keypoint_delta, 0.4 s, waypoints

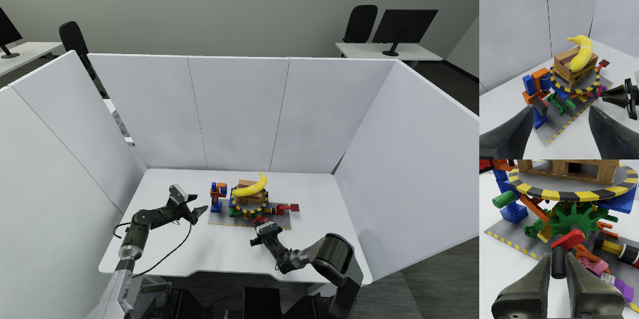R 81 853 382, -39 42 82, 90 1 43, 16. L -153 647 382, 62 48 61, 70 0 -71, 61. Camera 944, 0 73 68, 100 0 0

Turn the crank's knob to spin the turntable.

R498482498500498501492497498 L500499500503501496497501502
